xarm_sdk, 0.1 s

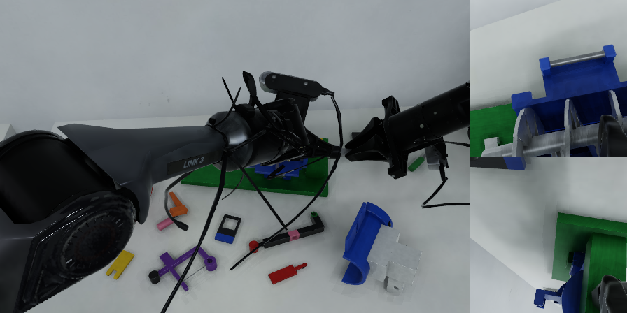R 449 -156 71, 23 69 -69, -97 16 -16, 11. L 461 -42 89, 69 -12 -71, -30 -95 -12, 9. Camera -12 20 547, 69 4 -72, 0 -100 -5
right.set_servo_cartesian([449.3, -156.0, 70.9, -166.6, 45.2, -89.7])
right.set_gripper_position(92)
left.set_servo_cartesian([460.9, -42.3, 88.8, -170.2, -43.8, -24.2])
left.set_gripper_position(78)

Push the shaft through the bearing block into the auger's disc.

right.set_servo_cartesian([449.4, -155.8, 71.0, -166.6, 45.1, -89.6])
right.set_gripper_position(0)
left.set_servo_cartesian([458.9, -43.0, 89.7, -170.2, -43.5, -24.4])
left.set_gripper_position(71)
